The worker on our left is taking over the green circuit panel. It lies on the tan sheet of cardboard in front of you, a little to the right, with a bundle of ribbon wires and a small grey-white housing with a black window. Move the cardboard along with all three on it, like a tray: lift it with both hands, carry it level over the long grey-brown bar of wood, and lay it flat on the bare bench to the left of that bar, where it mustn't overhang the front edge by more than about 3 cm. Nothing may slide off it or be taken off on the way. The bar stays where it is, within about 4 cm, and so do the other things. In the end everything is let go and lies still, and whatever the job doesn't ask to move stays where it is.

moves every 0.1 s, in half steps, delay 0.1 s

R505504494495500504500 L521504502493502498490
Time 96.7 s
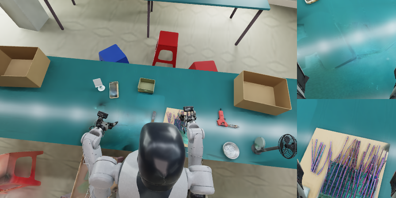C565 R579789356496556582600498506121e581788233 L431789342529558576594499465121e430777221

R508508491490500507500 L542508502489502497490
R514508490488500510492 L564508504486504496484
R515510487485500511492 L572512503482506495489
R519510486484502509495 L575510506484506495493
R517508488486502510495 L573510507484506495488
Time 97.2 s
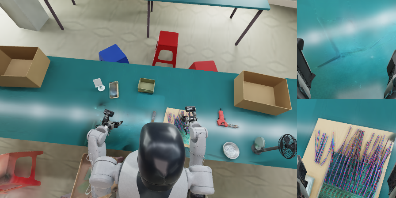C565 R581792352490565575600507507114e582788235 L444793342532567567593491464102e429779226

R517512487485500511500e540492509 L575512504484506495489e470502540
R519514486485500511500e552488507 L571514506484504495493e460498541
R523514485486500508495 L571518501482506495489
R519516486484502509500 L572518503482508495490
R517514487485502511500e548484506 L573516505482506495493e480500558
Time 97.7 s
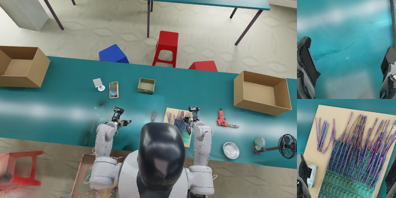C565 R584796348483573566598518505107e590786238 L462797342538575554591480464086e426780237

R517514487485500511495e561478500 L573516505482504495488e472496559
R524520484483500507500 L570520504482508497489
R518520484484500509500 L570520504482506495494
R517518487485500511500e546478501 L571518506484504495489e499498559
R517518487485500511500e558472499 L573518505484506495489e491492561
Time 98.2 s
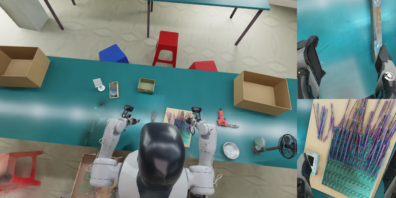C565 R587800345474579555595530502102e598783239 L481802343544581539588469465070e426781251

R524522482483500507500 L568522504482506497493
R514514490489500503500 L540512502489504497500
R512512492489502505492e539476499 L543512504491504497490e493490540
R511516488486500510492e547470496 L557520503484504496490e497488553
R521524481483500507495 L566524503482506497493
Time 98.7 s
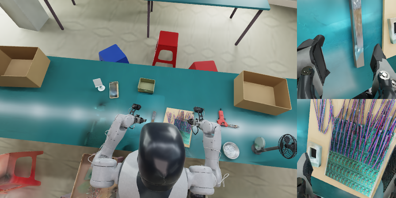C565 R590803342467583546592538498097e608778239 L495806343548584526586460467056e426780263

R514516490490500503500 L542512502489502497500
R510514491491500505500e533474498 L542514502489502497489e503488539
R510518486486500510500e544466499 L557522503484504496489e507484550
R521528481481500508500 L564526505484506496493
R516518491489500505500 L541514504491502497500
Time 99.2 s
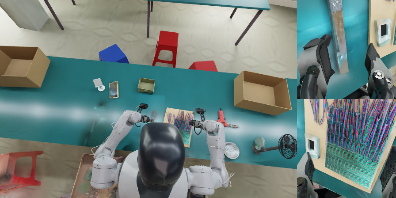C565 R592808338460585536589545493094e616772239 L509811344552585513583453470043e430777274

R510514493490500507492e528474502 L543516504489502497490e513486536
R510520486486500508492e535466504 L557522503484502496490e521482548
R522528483483500507495 L562526506482504497493
R514516490489500505500 L543516504489504497500
R512516490489500505500e523474506 L543516504491504497500
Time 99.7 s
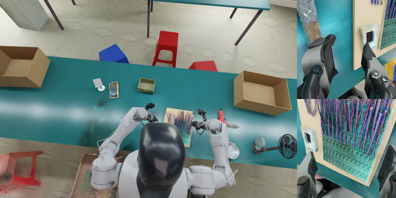C565 R595813335454585526586550488086e621767241 L523816344555583501581447475033e438775283

R509518489488500508500e529468506 L551522503486502496500e529482535
R519522486487500506500 L552522501486502496500e528478537
R514518490491500505500 L537518505491502499500
R508512493495500504500e518476505 L526510503494502500500
R503508495495500504500e525470505 L521508502494502500500
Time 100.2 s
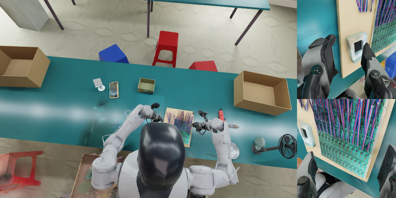C565 R597817333448583519582555484086e624763243 L534821345558581491579442479032e446771290

R512510492494500500500 L521508502495502497500
R509508495494500502500 L519508501495502497500e508486519
R505506496 L515508502e503486518
R501506498497500503500e520472504 L507508504499500502500
R499506496e523466506 L509506501496500501500
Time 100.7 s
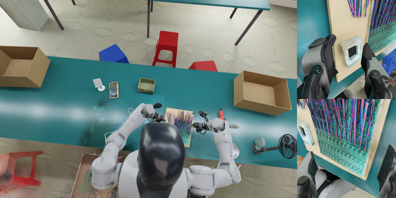C565 R598819332447583516581555481086e626760244 L538823345559580487577440480032e449769293

R513506494 L511504501
R507504496496500501500 L511504501498500499500
R503504497 L511504501
R502504499e512478505 L507502502e500488513
Re514478504 Le495490512
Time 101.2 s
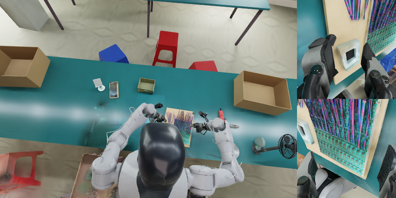C565 R598820331445582514580557480086e629756245 L541824344559579485577439482032e452768294

R510502497 L495502504
hold
hold
hold
hold
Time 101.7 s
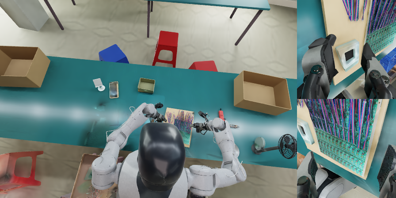C565 R599820331445582514580557480086e631754245 L541824345559579485577439482032e451767295

R498504499 L500506500498502501500
R498508499 L500510500
R497510497 L503508497
R495512497 L503508495
R495514497e507488504 L503510497
R495512497e509484503 L503512495
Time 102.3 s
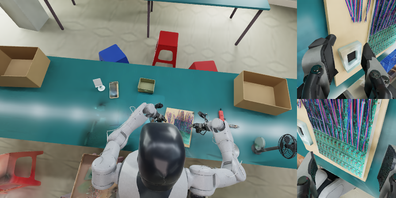C565 R598822331445582514580557480086e631754245 L541826345559579484577439482032e452767296

R503510497 L503512495
R500508500 L501512496
R498510499 L501512496
R496510499 L503512495e495496504
R497512497 L503512495e495496506
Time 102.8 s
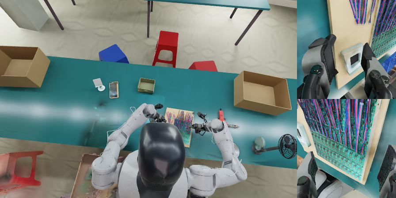C565 R597824331445582514580557480086e631752246 L541828345559579484577439482032e453767295

R497512497500502500500 L498512499
R498514499 L500510500
R498512499e504494505 L500510500
R498512499e504494507 L501510498
R504508499 L501508498
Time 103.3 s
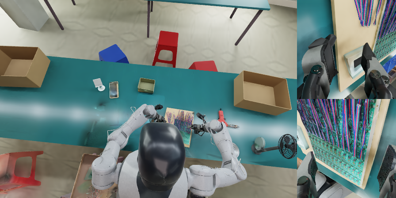C565 R597827330445582515580557479086e631753246 L541831344559580484577439482032e452766296

R502508501 L503510497
R501510502 L503512497
R498510501 L501512498
R498510501 L501510498
R498510501 L501510498
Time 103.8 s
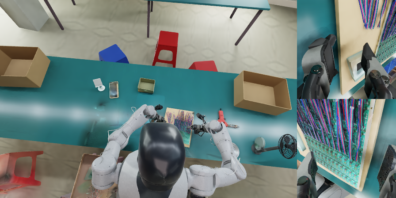C565 R597829330445582515580557479086e631753246 L541834344559579484577439482032e453766296

R498510501 L501510498
R500510500 L501512498
R500512500 L501512498
R498512501 L501512498
R498510501 L501510498
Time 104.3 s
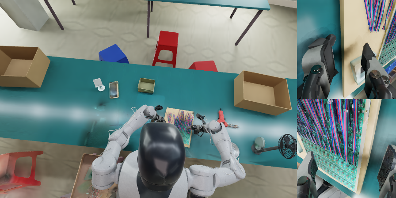C565 R597832331445582515580557479086e630754247 L541836344559579484577439482032e454766296

R500500500 L500500500
R500500500 L500500500
hold
hold
R494500502 L505500496
R489500503 L511498497
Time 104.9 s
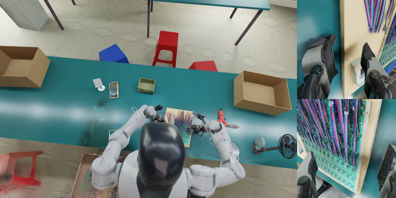C565 R597832331445582515580557479086e630754247 L542836344559579484577439482032e455766296

R482498503 L515498495
R480498504 L515498495
R484498503 L515498495
R487498504 L515494495
R487496504 L513492496
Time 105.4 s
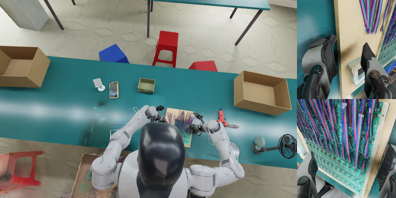C565 R594832331445583514580556479086e630755248 L544836344558580484578440482032e457766296

R481492506 L517488495
R479486506 L521480494
R477478507 L523472493
R476462505504498505500 L524456491500504494500
R475450508504496505500 L526444490500504494500
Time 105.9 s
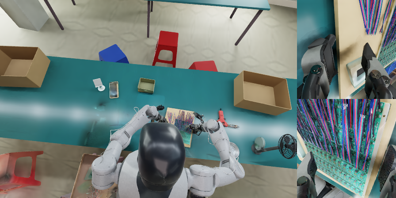C565 R594830332447584514581555477088e630754248 L545834344557581485579441483034e457766296

R476446505504496505500 L526440490500504494500
R475442508504498505500 L524438491502504493500
R475460506504496507500 L522456491500504494500
R476478503504496507500 L524474489500504494500
R476486503502496508500 L523482487500504494500
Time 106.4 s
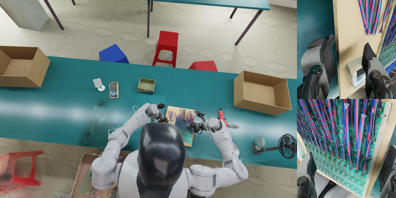C565 R594822332448584515581554478089e632751246 L545826344557581486579442483034e454765297

R476488503502496506500 L523484487500504492500
R476488503502498506500 L523486487498504492500
R474490504502498506507 L521486487498504494500
R476490503502496508500 L523484487498504494500
R476490503504496507500 L523482487500504494500
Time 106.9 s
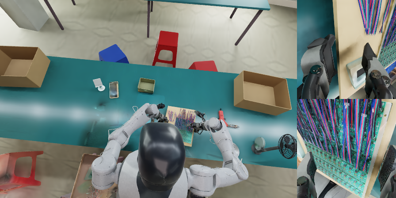C565 R594822332448584515581554477089e632751246 L545826344557581486579441483034e454765297

R476490503502498506500 L523484487498504494500
R476490503502498506500 L523484487498504494500
R476488503502496508500 L523484487498504494500
R476490503504496507500 L523484487500504494500
R476490503502496506500 L523484485500504494500
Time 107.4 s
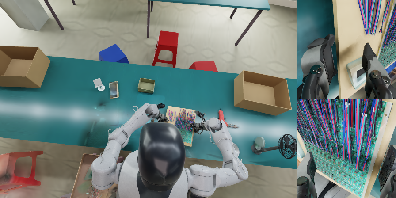C565 R594822332448584515581554478089e632751246 L545826345557581486579441483035e454765297

R476488503502496506500 L523484485500504494500
R476490503502498506500 L523486487498504494500
R476490503502498508500 L521486487498504494500
R474490504502496508500 L521486487498504494500
R476490503504496507500 L521486487500504494500
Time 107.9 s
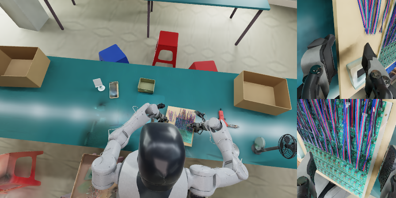C565 R594822332448584515581554478089e632751246 L545825344557581486579441483035e454765297

R476490503504498505500 L523484487500504494500
R476490503502498506500 L523484487500504494500
R476488503502496508500 L523486487498504494500
R476488503502496508500 L521486485498504494500
R476490503502496506500 L523484485498504494500
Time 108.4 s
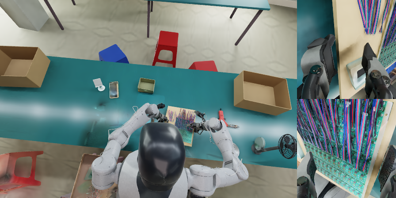C565 R594822332448584515581554478089e632751246 L545826345557581486579441483035e454765297

R476490503502498506500 L523484487500504494500
R476490503502498506500 L523484487500504494500
R474490504502496508500 L521486487498504494500
R474490504502496508500 L521486485498504494500
R476490503504496507500 L521486485498504494500
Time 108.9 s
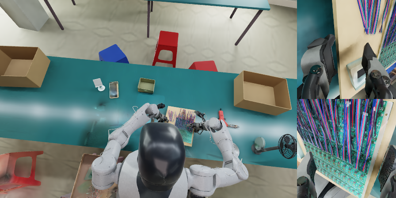C565 R594822332448584514581554478089e632751246 L545826345557581486579441483035e454765297

R476490503504498505500 L523484487500504494500
R476490503502498506500 L523484487500504494500
R476488503502496506500 L523484487498504494500
R476488503502496508500 L523486485498504494500
R476490503502496508500 L523486485498504494500
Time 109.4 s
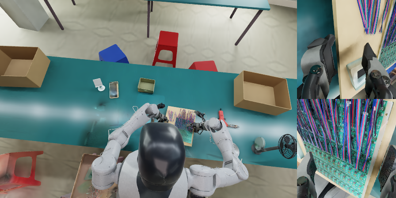C565 R594822332448584515581554478089e632751246 L545825345557581486579441483035e454765297

R476490503502498506500 L523486485500504494500
R476490503502498506500 L523486485500504494500
R474490504502496508500 L521486487498504494500
R474490504504496507500 L521486487498504494500
R476490503504496505500 L523484487498504494500
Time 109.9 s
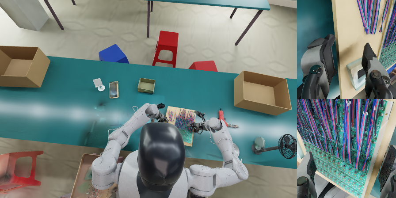C565 R594822332448584515581554478089e632751246 L545826344557581486579441483035e454765297

R475490501502496506500 L523484487500504494500
R476488503502496506500 L523484487500504494500
R476490503502496506500 L523484487498504494500
R476490503502498506500 L523484485498504494500
R476490503502498506500 L523484485498504494500
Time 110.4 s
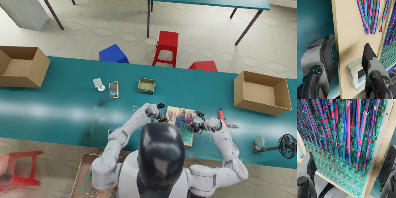C565 R594821332448584515581554478089e632751247 L545826345557581486579441483035e454765297

R475490501502496508500 L523484487500504494500
R465480502502496508500 L514476485500504494500
R455470503502496506500 L504466486498504494500
R437464507504496507500 L486462490498504492500
R425464508504496507500 L474462491500504492500
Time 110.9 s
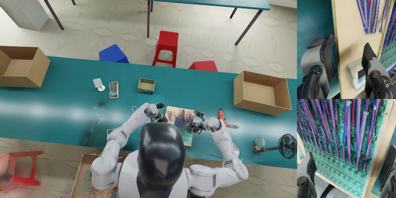C565 R591820332448584514581554477089e632751247 L542823345557581486579442483035e451765297

R411472508502494508500 L461472489498504494500
R402478509504494507500 L453478489498504494500
R419482508504494507500 L470482490498502494500
R418484506502494508500 L469486488498502494500
R410486506502494506500 L459486488498504492500e448494495
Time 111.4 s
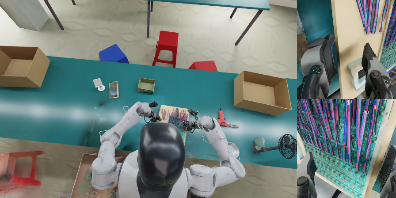C565 R577817334448584515581554478089e630754249 L528820346557581487580442483035e439766295

R406484506504492507500 L457488490498504492500e447490497
R406484506504494507500 L458488492501504496500
R403484504502494508500 L455488491501504496500
R407484503502492508500 L459488489498504494500
R407484505502494508500 L459488489498504492500
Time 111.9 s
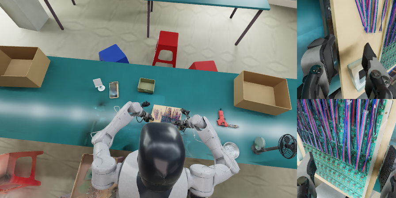C565 R561817336448584514581554478089e625760254 L511820347557581487580442484035e426764293

R404484506502494508500 L455488491498502492500
R407484503502494508500 L459490489498502494500e456482493
R407482503504494507500 L460488491500504494500e456478494
R401482503504492507500 L454488493501504496500
R406482501502492508500 L460490491498504494500
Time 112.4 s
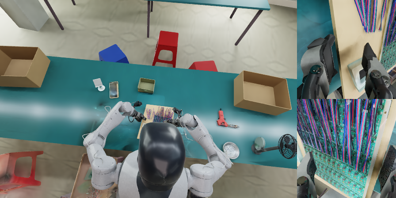C565 R544817338448584514581554479089e618765261 L495820348557581487579441485035e415761290

R406482501502494508500 L460490491498504492500
R405484504502494506500 L458490492498502492507
R408482501502492508500 L462490491498502494500
R408482501502494508500e445526525 L462490493498504494500e469476495
R404482502502494506500e437526527 L458490492498504492500e467472495
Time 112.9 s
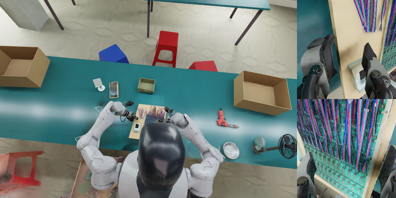C565 R529816339447584514581554480090e610769267 L479820349557581488580442485035e407758287

R406480499500494508500 L459492496498502494500
R408480499500494508500 L461492495498502494500
R404482500502494506500 L459490496500502494500
R408482501502492506500 L463492497500502494500
R410480498502492508500 L463492495498502492500
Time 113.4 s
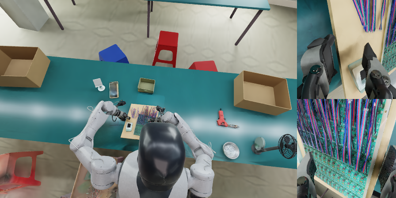C565 R511816341447584513582554480090e596774274 L461820349557582488580442485035e399751284

R406480501502494508500e432512518 L459492496498502492500e483476499
R410480498502494506500e432512517 L464492498500502492500e484476501
R407484497500494508500 L464496498500504494500
R405488497500494508500 L460500500500504494500
R425486496502494506500 L481498499498502494500
